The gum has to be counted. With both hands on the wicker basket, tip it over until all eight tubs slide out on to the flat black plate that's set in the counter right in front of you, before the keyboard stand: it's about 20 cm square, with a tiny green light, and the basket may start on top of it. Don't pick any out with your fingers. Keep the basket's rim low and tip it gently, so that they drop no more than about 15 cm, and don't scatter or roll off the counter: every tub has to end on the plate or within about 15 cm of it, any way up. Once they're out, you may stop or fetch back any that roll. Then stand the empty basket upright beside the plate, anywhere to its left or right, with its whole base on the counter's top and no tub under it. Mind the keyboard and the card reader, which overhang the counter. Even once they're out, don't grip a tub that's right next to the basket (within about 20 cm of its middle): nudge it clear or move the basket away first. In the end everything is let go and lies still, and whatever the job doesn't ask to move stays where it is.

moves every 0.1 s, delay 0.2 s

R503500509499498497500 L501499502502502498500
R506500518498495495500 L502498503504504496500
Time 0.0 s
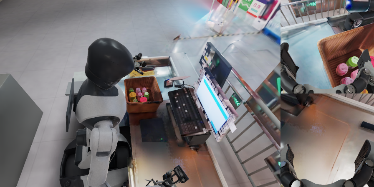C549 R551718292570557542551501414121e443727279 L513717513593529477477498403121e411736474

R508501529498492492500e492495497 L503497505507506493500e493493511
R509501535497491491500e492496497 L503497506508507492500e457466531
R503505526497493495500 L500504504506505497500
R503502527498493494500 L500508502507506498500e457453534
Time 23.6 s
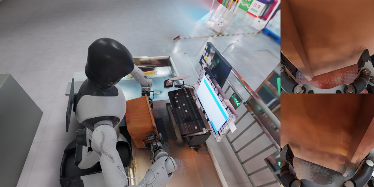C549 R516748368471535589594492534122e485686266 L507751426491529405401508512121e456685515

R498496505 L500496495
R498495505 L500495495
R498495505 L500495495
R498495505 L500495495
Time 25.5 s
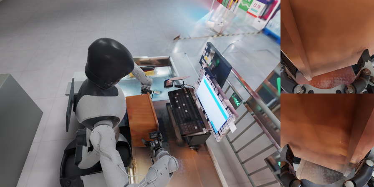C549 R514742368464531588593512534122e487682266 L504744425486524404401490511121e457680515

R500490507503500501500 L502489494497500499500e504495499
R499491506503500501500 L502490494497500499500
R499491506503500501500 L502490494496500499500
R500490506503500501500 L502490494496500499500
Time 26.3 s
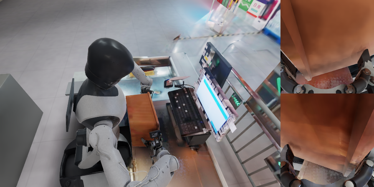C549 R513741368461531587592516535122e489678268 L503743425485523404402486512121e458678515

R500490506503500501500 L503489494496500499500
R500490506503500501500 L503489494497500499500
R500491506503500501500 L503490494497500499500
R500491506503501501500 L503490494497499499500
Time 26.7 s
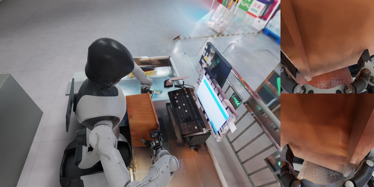C549 R513740368462531587592516535122e489678267 L503743425485523404402486512121e457678515

R500491506503501501500 L503490494497499499500
R499491506503501501500 L503489494497500500500
R500490507504500501500 L503489494496500500500
R500490506504500501500 L503489494496500499500
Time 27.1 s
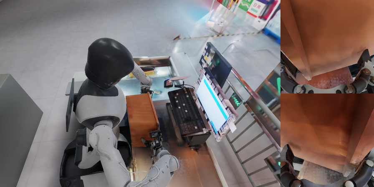C549 R513741368462531587592516535122e489678268 L503743425486523404402486511121e457678515

R500491506503500500500 L503490494497500499500
R499491506 L503491494
R499491506503501501500 L502491494497500499500
R499491506503501501500 L503490494497499499500
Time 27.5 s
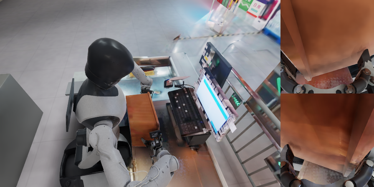C549 R513740368461531587592516535122e489678268 L503742425485523404402485512121e458678515

R500490506503500501500 L503490494497499499500
R500490507503500501500 L503489494496500500500
R500490507503500501500 L503489494496500500500
R500491507503500501500 L503490494497500499500
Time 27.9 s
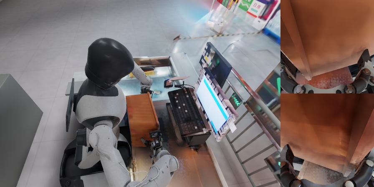C549 R513741368462531587592516535122e489678267 L503743425485523404402486511121e457678515

R499491506503500500500 L502490494497500499500
R499491506504501500500 L502490494497500499500
R499491506504501501500 L502490494497500499500
R500490506503500501500 L503490494497499499500
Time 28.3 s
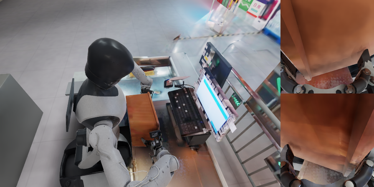C549 R513741368461531587592516535122e489678268 L503743425485523404402485512121e458678515

R500490506503500501500 L503490494497499499500
R500490507503501501500 L503490494497500499500
R500490507503501501500 L503490495497500499500
R500490507504500501500 L503490494496500499500
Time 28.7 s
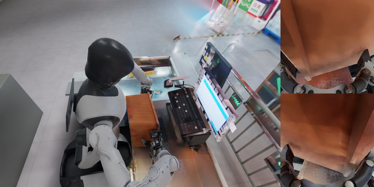C549 R513741368461531587592516535122e489678267 L503743425485523404402485512121e457678515

R500490506504500501500 L503489494496500499500
R500491506503501500500 L503490494497499500500
R500491506503501500500 L503490494
R500490507503500501500 L503489494497500499500
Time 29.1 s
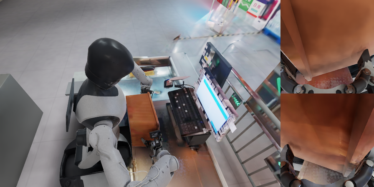C549 R513741368462531587592516535122e489678268 L503743425485523404402486512121e458678515

R500490507504500501500 L502489494496500499500
R500490507504500501500 L502489494496500499500
R500490506503501501500 L503490494497500499500
R500490506503501501500 L503490494
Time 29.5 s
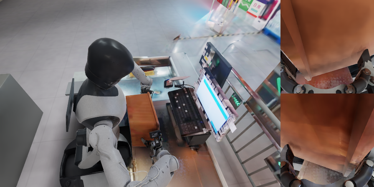C549 R513741368461531587592516535122e489678268 L503743425485523404402486511121e457678515

R500490507503501501500 L503490494497500499500
R500490507503500501500 L503490494497500499500
R500490506504500500500 L503490494497500499500
R501490506503501503500 L503489494496500502500
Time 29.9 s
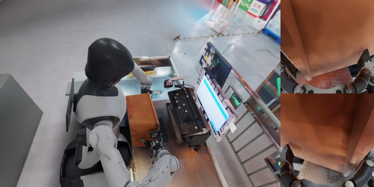C549 R513741368462531587592516535122e489678268 L503743425485523404402486512121e457678515

R501490506502501506500 L504489495496500504500
R503491507502500507500 L506490495496499506500
R504491507502500507500 L506490495496499506500
R504491507501500507500 L506491495496500506500e516491494
